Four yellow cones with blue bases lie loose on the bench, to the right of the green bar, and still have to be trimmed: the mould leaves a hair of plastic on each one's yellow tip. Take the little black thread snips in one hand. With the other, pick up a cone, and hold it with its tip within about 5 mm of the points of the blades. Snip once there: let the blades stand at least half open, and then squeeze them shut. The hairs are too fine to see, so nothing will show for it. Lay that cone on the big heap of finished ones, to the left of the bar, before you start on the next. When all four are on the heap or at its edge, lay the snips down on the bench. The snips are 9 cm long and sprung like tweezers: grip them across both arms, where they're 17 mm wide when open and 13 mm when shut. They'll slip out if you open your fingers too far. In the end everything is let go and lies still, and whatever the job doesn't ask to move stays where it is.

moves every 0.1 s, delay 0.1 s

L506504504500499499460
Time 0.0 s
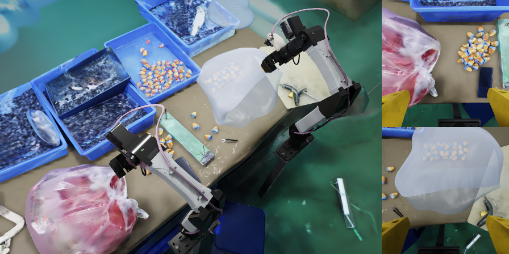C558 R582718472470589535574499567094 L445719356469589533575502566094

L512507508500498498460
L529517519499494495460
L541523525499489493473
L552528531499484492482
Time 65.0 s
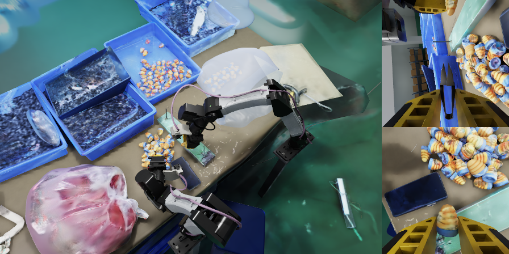C558 R489770398459589477468509594024 L465761379499531595504595469016

R478478461503480515490
R474478463500487512490
R473484470498492509490
R478500476498495504490
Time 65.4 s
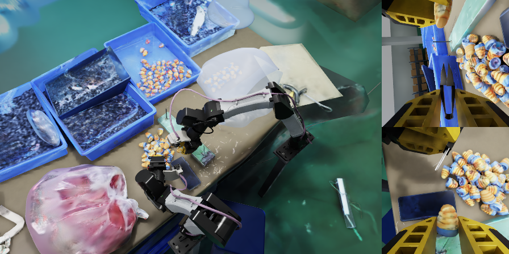C558 R484762387452583473450499587024 L465761379499531595504595469016

R486513483499497499490
R489515486499498498490
R492510489
R493506490
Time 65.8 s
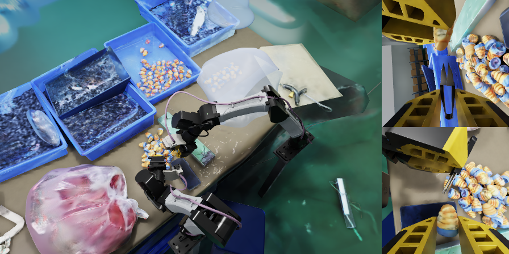C558 R480763384452583472448499586024 L465761379499531595504595469016

R494505492
R494506492
R495508492
R494508492
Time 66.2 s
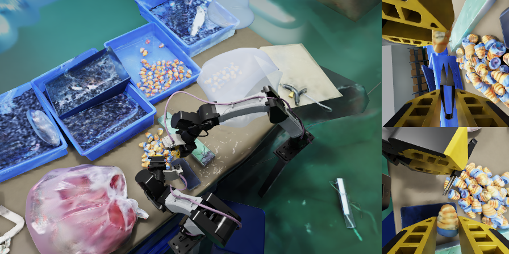C558 R479762383452583472448499586024 L465761379499531595504595469016

R495507492
R495503494498498502490
R495497496498499503490
R497496498498499502490
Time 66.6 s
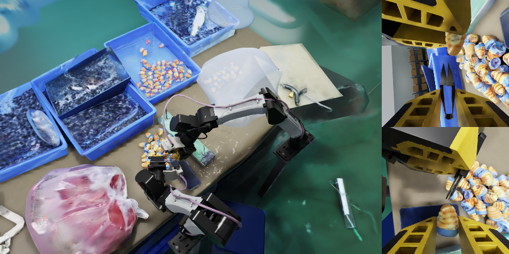C558 R479765382453584472448499585024 L465761379499531595504595469016

R499497499
hold
hold
hold
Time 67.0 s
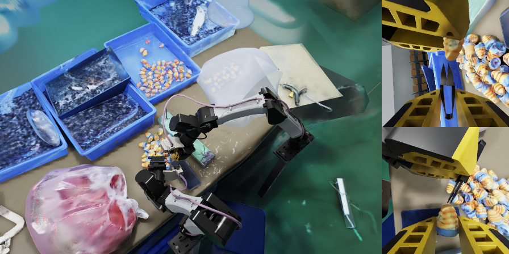C558 R478764381452582470447500585024 L465761379499531595504595469016

hold
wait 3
R500498500
hold
hold
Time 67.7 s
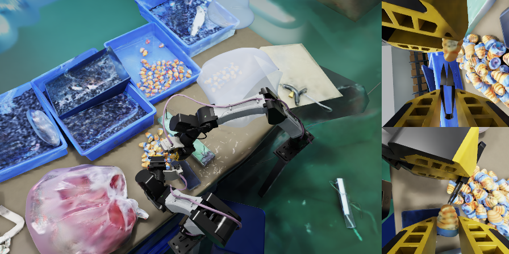C558 R478764381452582470447500585024 L465761379499531595504595469016

R501501500
hold
hold
hold
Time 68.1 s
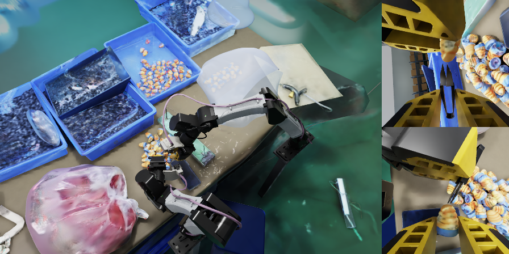C558 R478763381452582470447500585024 L465761379499531595504595469016

hold
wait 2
L500501500500500500494
L500501500500500500494
hold
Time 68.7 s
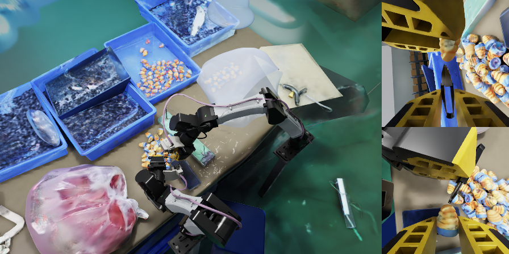C558 R478763381452582470447500585024 L465761379499531595504595469014

hold
hold
hold
hold
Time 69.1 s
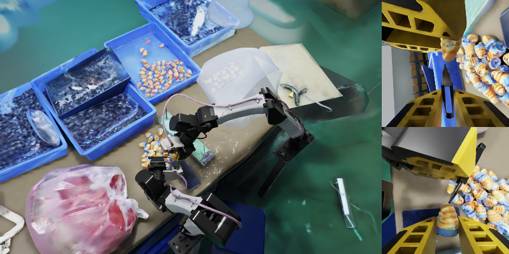C558 R478764381452582470447500585024 L464761379499531595504595469013

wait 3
R500500507501501500490
R500500514501502500490
R492502528501505499490
R485505541501507498490
R476510551501509498490
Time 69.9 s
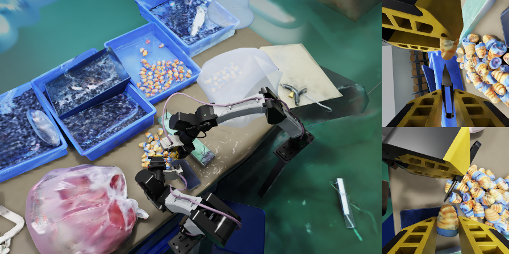C558 R476763384452583471449500586024 L464761379499531595504595469013

R474517552502509497490
R479526542502508496490
R484531533502506496490
R491532524502505496490
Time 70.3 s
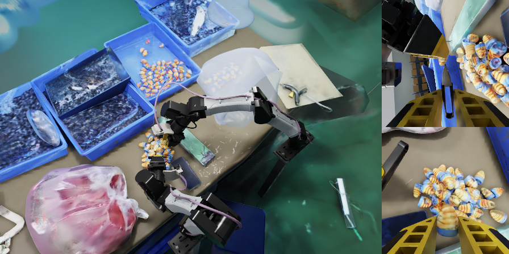C558 R467768400449583477458500591024 L464761379499531595504595469013

R491530520501505497490
R492524517501505499490
R491520515501505501490
R492515513501505501490
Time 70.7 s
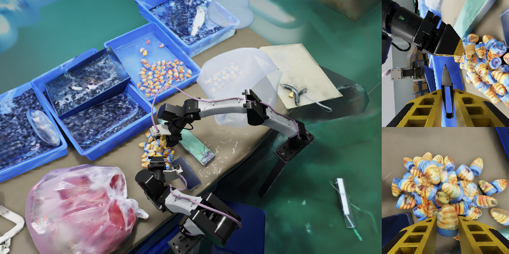C558 R465778404453586479461501592024 L464761379499531595504595469013

R492514512501505501490
R495515510501504500490
R495512510501504500490
R496506509500504501490
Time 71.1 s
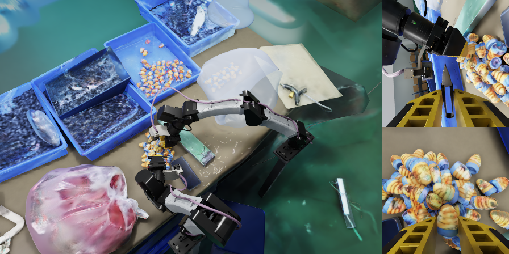C558 R463783406452586481464500593024 L464761379499531595504595469013

R496504508500503501490
R497503507500503501490
R498504506
R498503506
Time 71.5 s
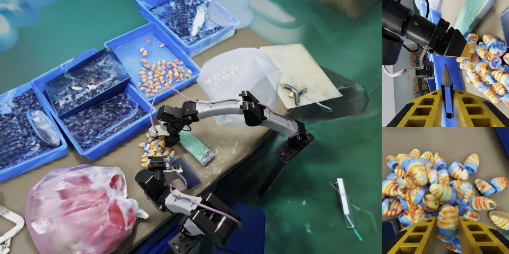C558 R463783407452586482465500594024 L464761379499531595504595469013

R498503506
R499504505
R500504504
R501504502
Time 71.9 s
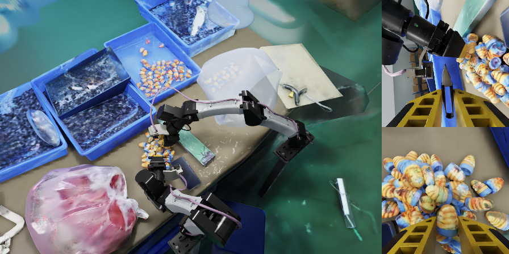C558 R462783408450585483466500594024 L464761379499531595504595469013

R502503500
R502503499
R502502499
hold
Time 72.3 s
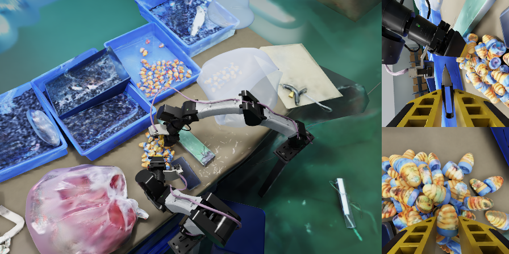C558 R462784409450585483467500594024 L464761379499531595504595469013

hold
hold
hold
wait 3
R500499499500500500514 L501501499498499496500
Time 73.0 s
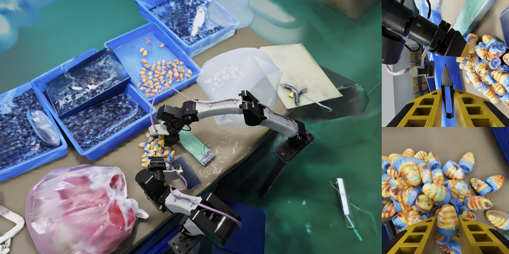C558 R462784409451585483467500594024 L464761379499531595504595469013

R500499499500500500509 L502502499495498492500
R502492500500500500505 L503506495487493482500
R505486500 L503507493480488473500
R513470500 L502508491474481466500
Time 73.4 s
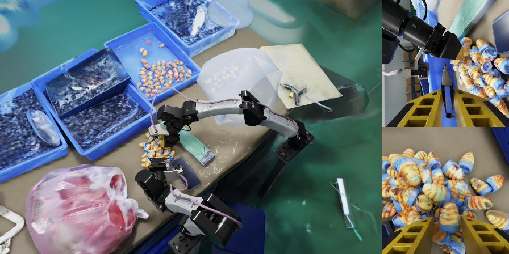C558 R462784409451585483467500594033 L466763378500537593514592464013

R521453501 L503515486468475461500
R527438501 L505523481464469458500
R527426501500500505500 L506526478462465458500
R524431501500500506500 L506527476461460461500
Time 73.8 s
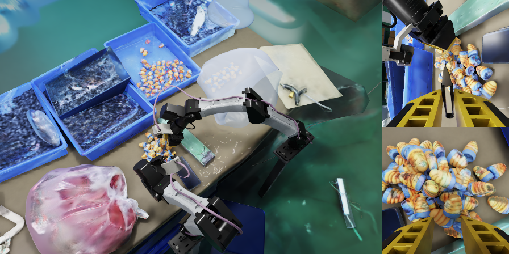C558 R469779409455587483467501594033 L466764377499559581550570449013

R523445501500500504500 L505525475461457464500
R519463501 L504522474462454469500
R518475501 L502519474462451473500
R514480502 L502518474463450478500
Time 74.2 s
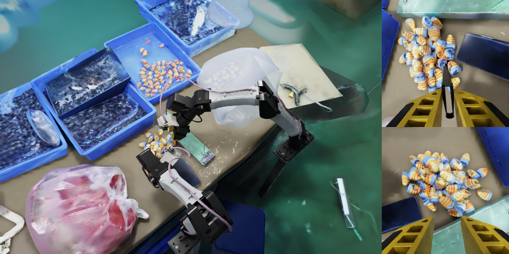C558 R474766408451585483467500594033 L468771374501581558582533453013

R510478502 L501515475464449483500
R506475502500500503500 L501513475466451488500
R505475502500500504500 L500510476468453492500
R504476502500500504500 L500510477473460496500
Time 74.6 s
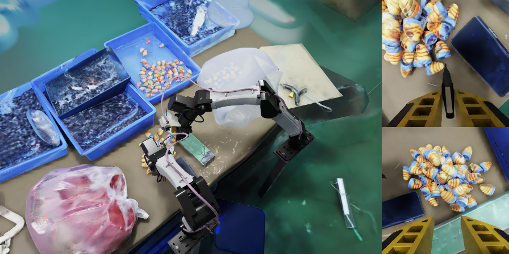C558 R476767408454587483467501594033 L470777370502596527599502487013

R504477502500500504500 L501511477476466499500
R502476502500500504500 L502518475483477501500
R502476502500500504500 L502523475489485502500
R501478502500500504500 L502525477493491502500
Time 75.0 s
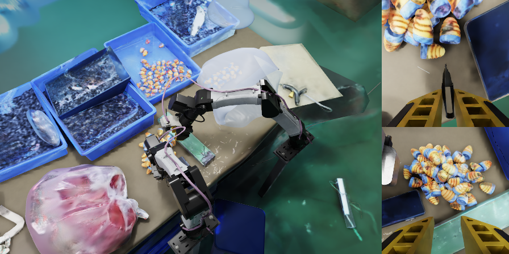C558 R477766408453587483467501594033 L471783365501600505598498521013

R500484502500500503500 L502525481495495502500
R500493500 L498518490498497503500
L497516493499498504500
R499502499 L496512494498499503500
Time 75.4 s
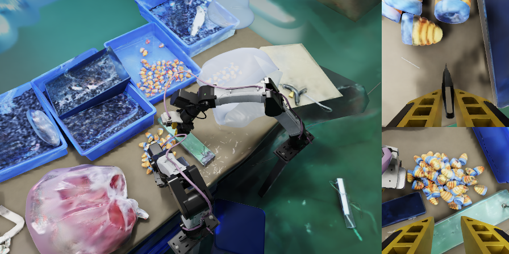C558 R478760409450585483468500595033 L473791360502600502597498526013

R499502499 L497510493498499503500
R498502499 L496506495497499502500
R498502499 L497505494497499502500
R498502499 L497502494497499502500
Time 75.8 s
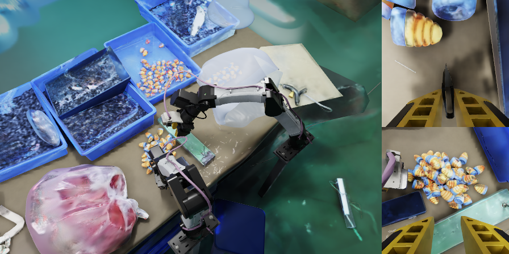C558 R478760409451585483468500595033 L473794360501600503597498526013

R499503499 L497501493496499502500
R499503499 L497501492496499502500
R499504499 L498501492496499502500
R499504499 L498500493496499501500
